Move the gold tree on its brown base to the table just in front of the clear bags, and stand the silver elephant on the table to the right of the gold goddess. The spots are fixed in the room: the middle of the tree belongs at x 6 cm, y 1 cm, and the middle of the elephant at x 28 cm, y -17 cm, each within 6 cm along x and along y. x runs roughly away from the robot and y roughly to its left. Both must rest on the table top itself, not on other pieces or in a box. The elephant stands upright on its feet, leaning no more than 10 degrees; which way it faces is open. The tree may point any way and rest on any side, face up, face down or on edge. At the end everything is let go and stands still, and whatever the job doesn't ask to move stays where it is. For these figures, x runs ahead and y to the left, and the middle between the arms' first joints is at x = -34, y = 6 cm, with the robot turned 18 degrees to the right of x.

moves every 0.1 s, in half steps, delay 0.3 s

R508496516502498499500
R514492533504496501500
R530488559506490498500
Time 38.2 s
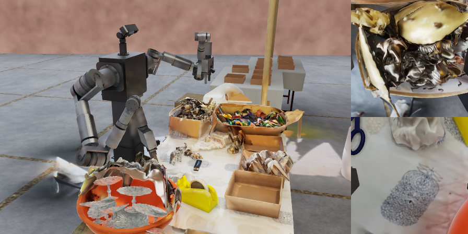C520 R472680593529595491534481408080e411671582 L552628785501600499465499406080e543608839

R541484579509486497500e553488511
R548486600513478495500e553488513
R552488603515474495500
R552494611518472496500
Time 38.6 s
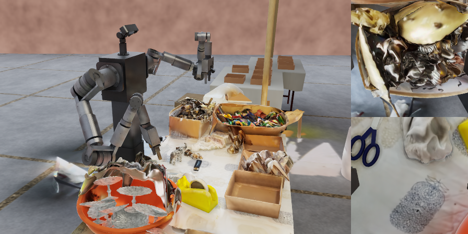C520 R478678605531595497540484410080e418671586 L552628785501600499465499406080e543608839

R553498613518470498500
R550504610516472498500e537498531
R548508606516474498500e531496527
R540512583511480500500
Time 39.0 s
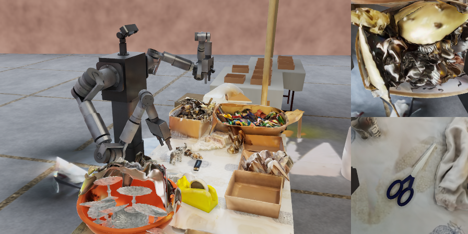C520 R489676628533593514558492419080e428670592 L552628785501600499465499406080e543608839

R533514573509486501500
R523514558507490502500
R515516543505494502500
R508510523
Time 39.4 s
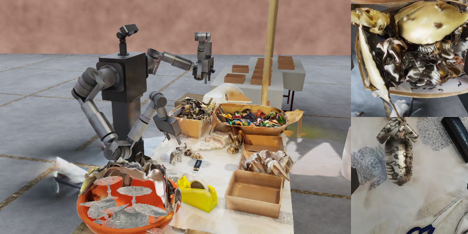C520 R498678646531591527570497428080e433670598 L552628785501600499465499406080e543608839

R500504506
hold
hold
hold
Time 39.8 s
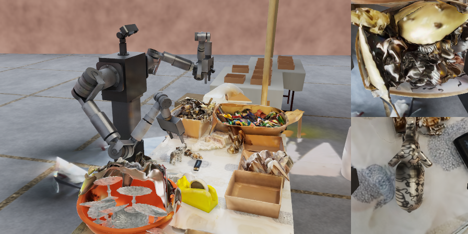C520 R500679652530591530572499430080e434671602 L552628785501600499465499406080e543608839

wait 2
R497520499
R495540498500502500500
R492564496500504500500
R492578496500504500500
R489576498
R491568499
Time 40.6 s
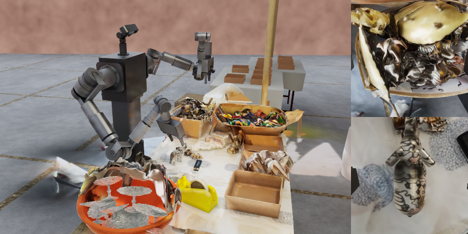C520 R501686652532590530571499429080e429674602 L552628785501600499465499406080e543608839

R496548499
R496532499
R497514499501502502460
R497504499501502502460
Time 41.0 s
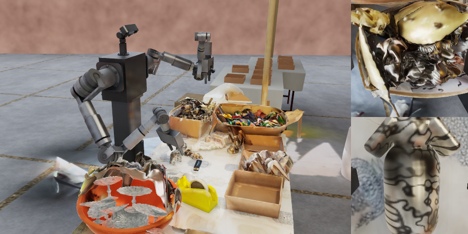C520 R500700651532590529570499429080e420678601 L552628785501600499465499406080e543608839

R500500500500500500460
R498502501500500500460
R500502500500500500460
R500500500500500500460
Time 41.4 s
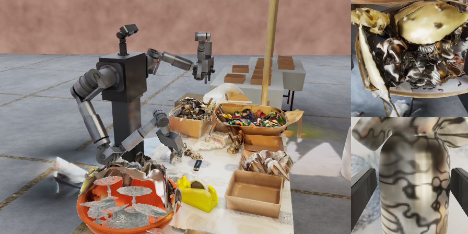C520 R500701651531590529570499428053e418679602 L552628785501600499465499406080e543608839

R500484500
R500470500
R503452501
R503438501
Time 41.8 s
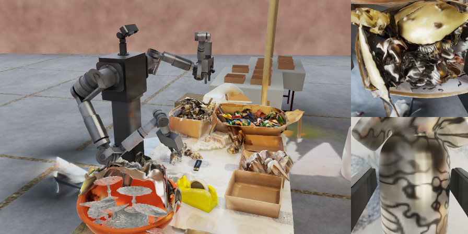C520 R499701651530591529570500428053e420679602 L552628785501600499465499406080e543608839

R504442501
R504452501
R504474501
R504492501
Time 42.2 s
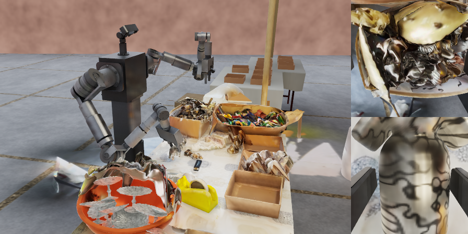C520 R499691651530591529569500428053e425676602 L552628785501600499465499406080e543608839

hold
hold
hold
R518498504
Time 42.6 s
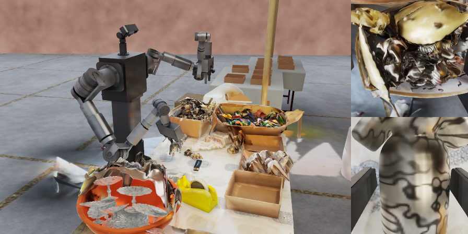C520 R499687651531591529569500428053e429674602 L552628785501600499465499406080e543608839

R536498506500504500490
R564496511500508500490
R586494516500512500490
R605492520500518500490
R614492523500520500490
R617492524500522500490
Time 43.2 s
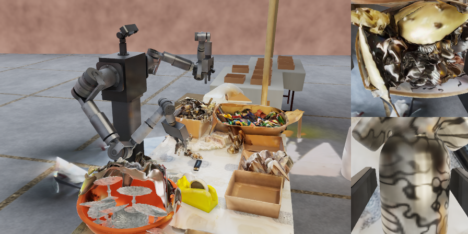C520 R512687653533591527565499424053e436671606 L552628785501600499465499406080e543608839

R619490523500524500490
R617490524500522500490
R617490524500522500490
R610506522500520500490e554448563
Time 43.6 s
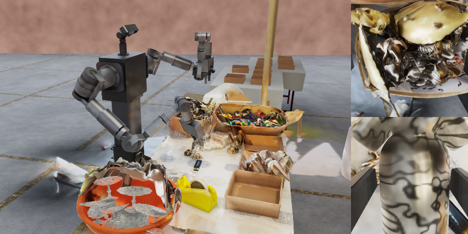C520 R538686656537591521549499413053e450662615 L552628785501600499465499406080e543608839

R602522525500516500490e546450564
R566546525503512501490
R537560514500508500490
R515558505
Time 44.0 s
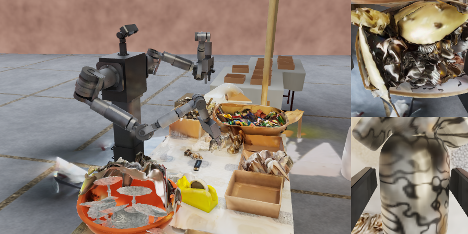C520 R562688660540590514535499406053e461653625 L552628785501600499465499406080e543608839

R501548504
R498534501
R498522501
R498512501
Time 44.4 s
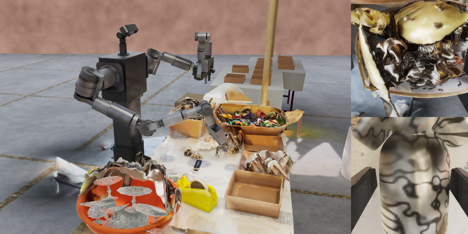C520 R568699661541590513531499405053e463651630 L552628785501600499465499406080e543608839

R498504501
hold
hold
R500502500500500500516
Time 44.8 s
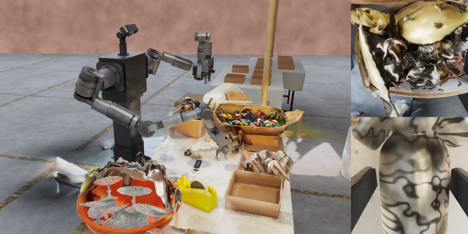C520 R568701661541590513531499405053e462652630 L552628785501600499465499406080e543608839

R500500500500500500516
R500500500500500500510
hold
hold
hold
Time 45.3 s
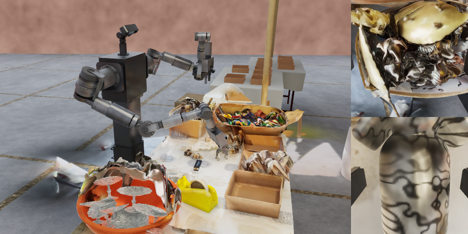C520 R568701661541590513531499405070e462652630 L552628785501600499465499406080e543608839

R500482500500500500510
R500464500500500500510
R502436499
R504412499
R480406505500514500500
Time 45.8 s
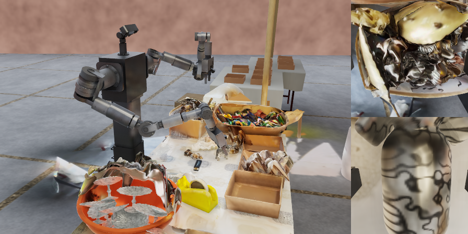C520 R567699661540591513532499405079e463651630 L552628785501600499465499406080e543608839

R453406510499530503500
R421440522499538503500
R400472529499544503500e467546544
R391496533501548504500e461550552
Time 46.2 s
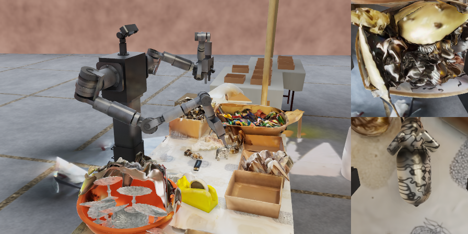C520 R561681662539592508519500402079e464649632 L552628785501600499465499406080e543608839

R388506536501550504500
R394524531501546504500
R403538531501542504500
R421548524501532504500
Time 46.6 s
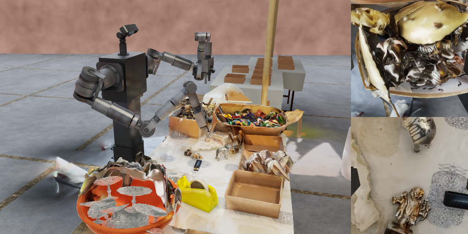C520 R539677666537593492480499402079e458656640 L552628785501600499465499406080e543608839

R442552521503522503500e466532499
R458546513501514504500e479522484
R475534501498508501500
R485518501
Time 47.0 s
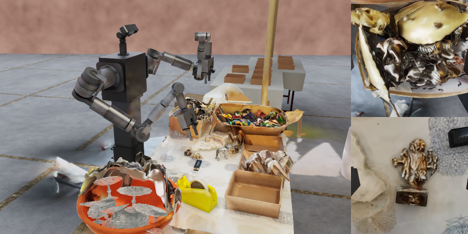C520 R522686672532594485455501411079e450664646 L552628785501600499465499406080e543608839

R494508502
hold
hold
R498518501500502500486
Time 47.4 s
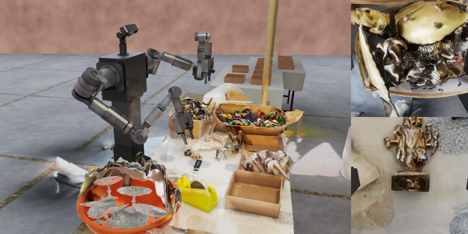C520 R519690672531594483452500412079e447667645 L552628785501600499465499406080e543608839

R494534502500504500486
R491554503
R489570506501504502500e477522483
R491566503e482518479
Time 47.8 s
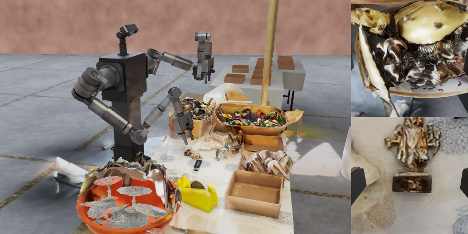C520 R519694673532593483451501413067e445669644 L552628785501600499465499406080e543608839

R498556494
R499540496
R495528498
R497514499500500500460
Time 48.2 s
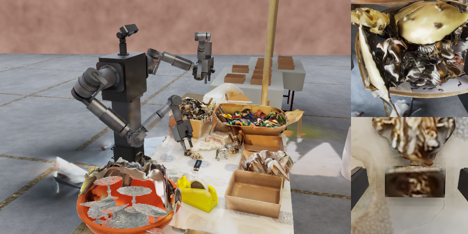C520 R518706674531594483450501414066e441673642 L552628785501600499465499406080e543608839

R499504498500500500460e507498489
R500500500500500500460e509496488
R501500497498500501460
R499500498498500501460
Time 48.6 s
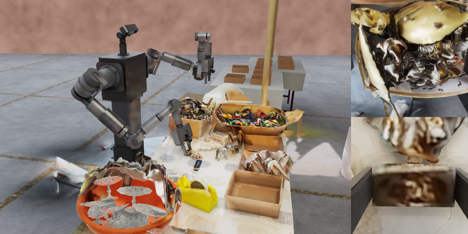C520 R517710674531594483450501414052e439674641 L552628785501600499465499406080e543608839

R500488500
R500476500
R503460501
R503450501
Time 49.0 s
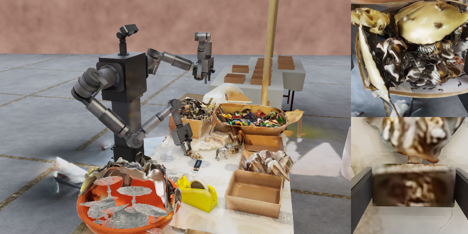C520 R517710673530594482449500414052e441673640 L552628785501600499465499406080e543608839

R503454501e529478487
R503460501e531478485
R505476496
R504492499
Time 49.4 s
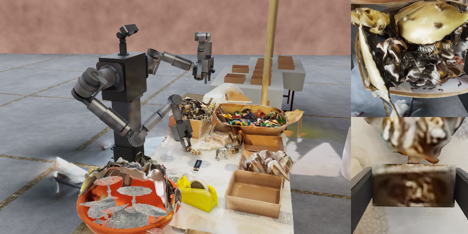C520 R516701674529594483450500414052e444670640 L552628785501600499465499406080e543608839

hold
hold
hold
R493500517500498500490
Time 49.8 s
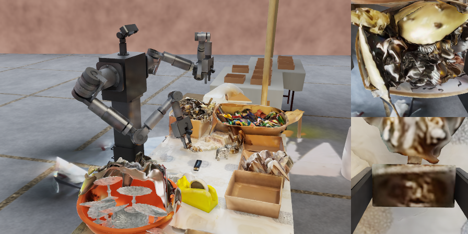C520 R517698673530594482450500414052e447668640 L552628785501600499465499406080e543608839

R485498535500494500490
R473496563500486500490
R466494584500478500490
R458492602502470499490e503494531
R453492612502464499490e505490532
R455500607500466500490
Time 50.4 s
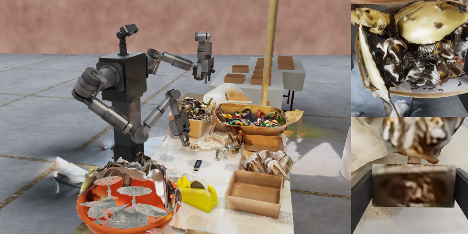C520 R512697685532594485458499409052e446668644 L552628785501600499465499406080e543608839

R457508605500468500490
R465532580500476500490
R475554556500486500490
R486554526498494501490e485512499
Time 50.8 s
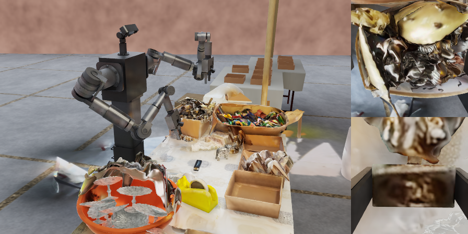C520 R503697708535594494482500402052e445668651 L552628785501600499465499406080e543608839

R492546507e490510491
R497532499
R497522499
R499512498
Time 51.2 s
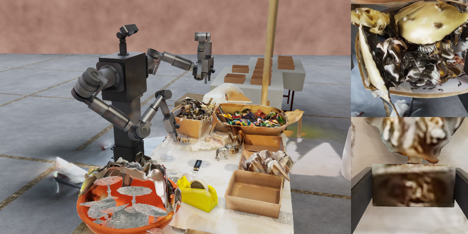C520 R500707716535594496489500401052e442670654 L552628785501600499465499406080e543608839

R500502500
hold
hold
R499502498500500500516
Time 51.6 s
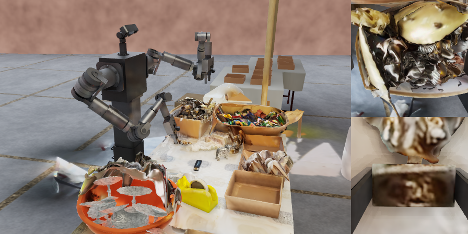C520 R500710716535593496489500401052e441671653 L552628785501600499465499406080e543608839

R499502498500500500516
R499502498501500502509
hold
hold
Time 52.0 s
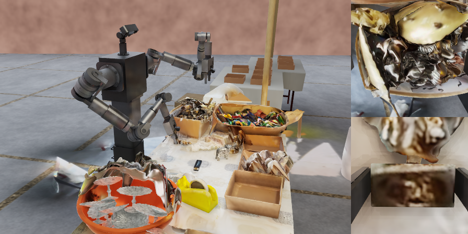C520 R499710716535594496489500401068e441671653 L552628785501600499465499406080e543608839

hold
R500482500500500500512
R500464500500500500512
R501438502
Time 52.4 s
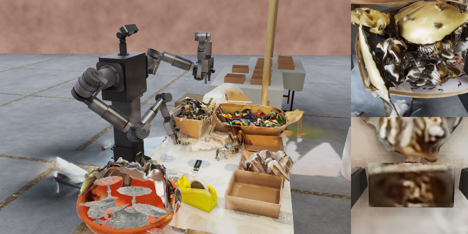C520 R499710716535594496489500401068e441670653 L552628785501600499465499406080e543608839

R501418504
R501416504
R498424501
R492446494
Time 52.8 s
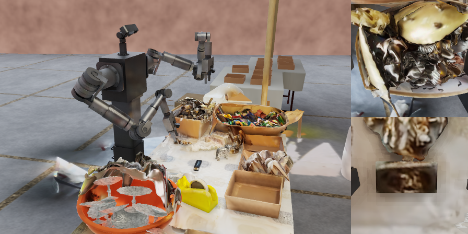C520 R499699715534594495488499401079e445667655 L552628785501600499465499406080e543608839

R487462488
R489482493
R498496501e510494492
Re508494493
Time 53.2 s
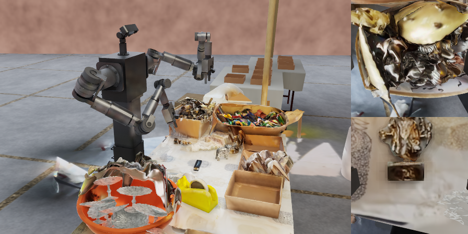C520 R496687714534594496489500401079e450662656 L552628785501600499465499406080e543608839

R503498497
hold
hold
hold
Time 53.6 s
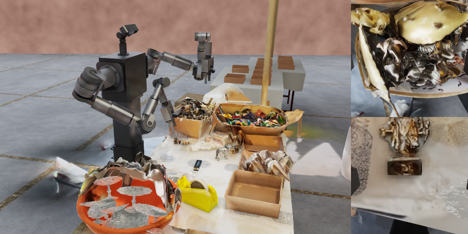C520 R496686714534594496489500401079e451661655 L552628785501600499465499406080e543608839

hold
hold
hold
hold
